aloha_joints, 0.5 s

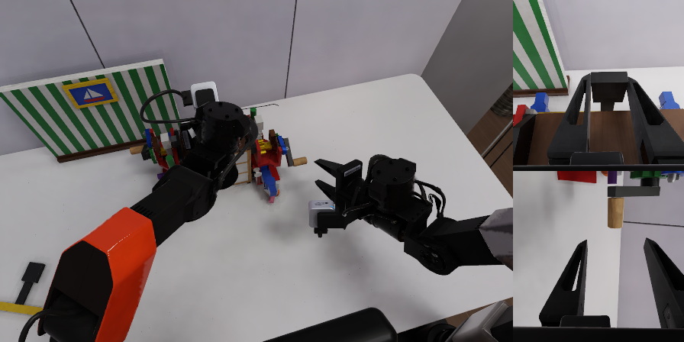R joints 24 94 -24 -46 -2 -80, 355 -183 103, 84 33 -42, 45 -2 89, 45. L joints -44 131 -105 -5 39 -14, 512 5 162, 94 -3 -34, -3 -100 0, 28. Camera 58 25 663, 51 -13 -85, -26 -97 0
[-0.767, 2.286, -1.840, -0.086, 0.679, -0.237, 0.30, 0.412, 1.633, -0.419, -0.809, -0.037, -1.391, 0.48]

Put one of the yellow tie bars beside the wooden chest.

[-0.768, 2.295, -1.818, -0.104, 0.681, -0.230, 0.00, 0.412, 1.633, -0.419, -0.809, -0.037, -1.391, 0.48]
